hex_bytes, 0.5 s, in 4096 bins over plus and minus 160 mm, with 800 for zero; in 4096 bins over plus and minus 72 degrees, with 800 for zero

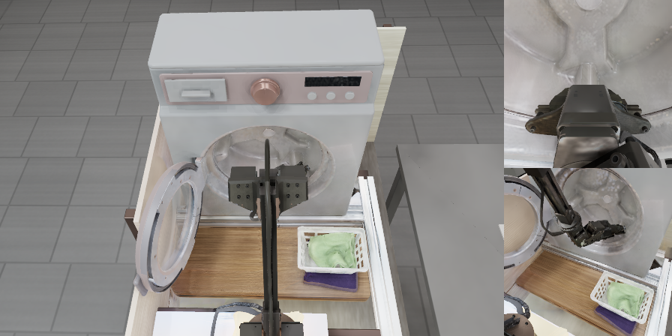R 64 784 587, 34 39 85, 78 -63 -3, 34. Camera 927, -3 80 60, 100 4 0

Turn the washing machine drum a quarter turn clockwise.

8406697D0925800A12853
